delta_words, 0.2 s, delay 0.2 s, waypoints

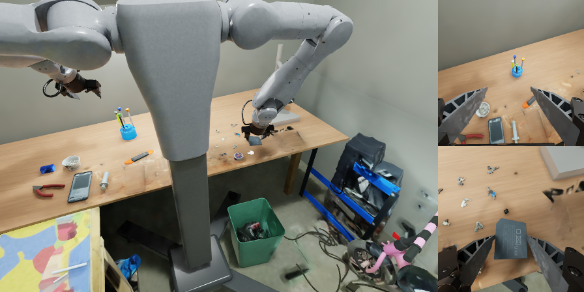R 160 650 911, -2 91 42, 100 -1 9, 58. L -512 414 860, -3 83 56, 100 -1 8, 83. Camera 707, -1 60 80, 100 1 0

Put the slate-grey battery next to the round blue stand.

R left 50 away 10 tipleft 1 close 41
